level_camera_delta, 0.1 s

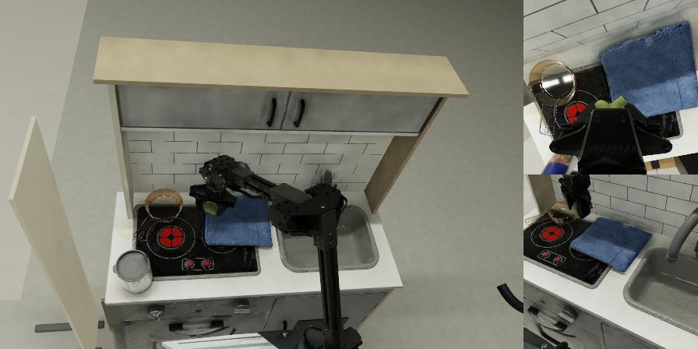R 9 794 557, -6 99 12, 98 8 -16, 37. Camera 887, 12 76 63, 99 -15 0

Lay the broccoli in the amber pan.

R473503505500490498463
